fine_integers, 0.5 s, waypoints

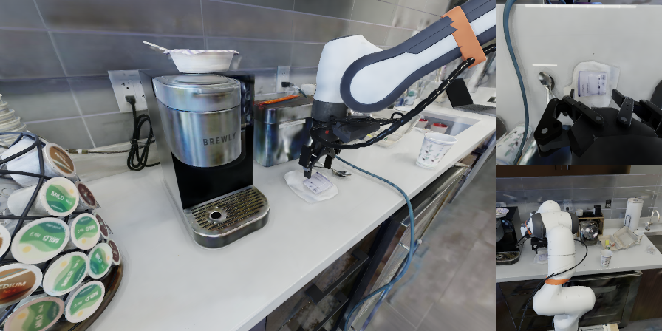R 644 149 53, 0 -2 -100, -1 100 -2, 88. Camera 328 606 370, 73 -47 -50, -54 -84 1
64379,14890,5256,228,-31398,265,8751

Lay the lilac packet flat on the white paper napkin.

69148,9410,7940,3152,-31289,-18,8796
